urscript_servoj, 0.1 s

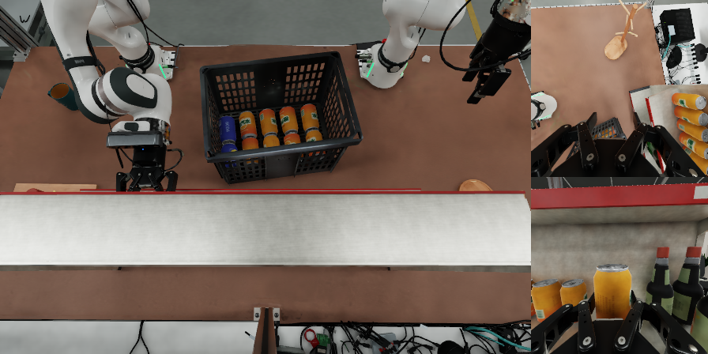R joints 18 7 6 -120 -143 142 151, 706 -283 402, 100 3 -6, 3 -100 0, 67. L joints -20 -33 7 -125 12 103 -91, 430 488 483, 24 7 -97, 95 -24 21, 77. Camera 830 11 1019, -32 -1 -95, 0 100 -1
servoj([0.3055, 0.1137, 0.1051, -2.0876, -2.5017, 2.4729, 2.6357]) # right
rq_move(63) # right
servoj([-0.3483, -0.5837, 0.1256, -2.1770, 0.2013, 1.8057, -1.5905]) # left
rq_move(33) # left

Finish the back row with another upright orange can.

servoj([0.3061, 0.3158, 0.1095, -1.8667, -2.5515, 2.4842, 2.6434]) # right
rq_move(179) # right
